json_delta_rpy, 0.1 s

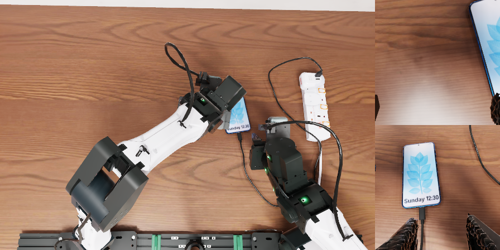R 267 -172 125, 78 7 -63, 8 -100 0, 38. L 352 -20 86, 44 0 -90, -13 -99 -6, 90. Camera 29 37 898, 33 -2 -94, 1 -100 2

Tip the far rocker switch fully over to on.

{"left": {"position": {"x": 0.3, "y": 0.3, "z": 0.1}, "rotation": {"roll": 0.0, "pitch": -0.1, "yaw": -0.1}}}
